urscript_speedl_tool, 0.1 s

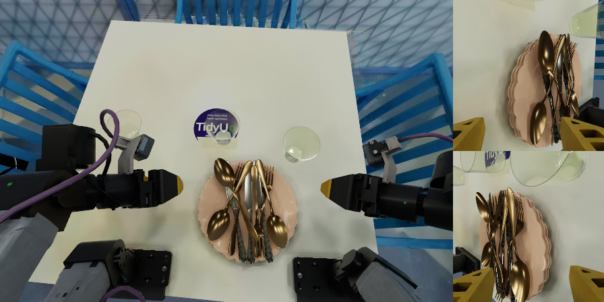R 202 456 99, -67 66 34, 72 70 6, 53. L -125 464 108, 68 70 22, 73 -68 -8, 54. Camera 574, -2 93 37, 100 2 0

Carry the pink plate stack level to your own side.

speedl(in_tool([0.000, 0.000, 0.000, 0.00, 0.00, 0.00]), a=5) # right
rq_move(108) # right
speedl(in_tool([-0.003, -0.003, 0.003, 0.00, 0.00, 0.00]), a=5) # left
rq_move(107) # left
